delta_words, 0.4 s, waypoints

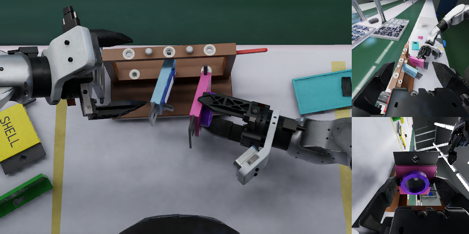R 38 771 180, -95 10 29, -4 -97 23, 72. L -61 636 202, 88 44 19, 23 -3 -97, 82. Camera 847, -1 98 22, 100 1 0

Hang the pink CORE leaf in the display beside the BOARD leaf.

R right 1 up 3 away 9 tipleft 1 close 42 L left 3 up 17 away 9 tipaway 1 ccw 1 open 1
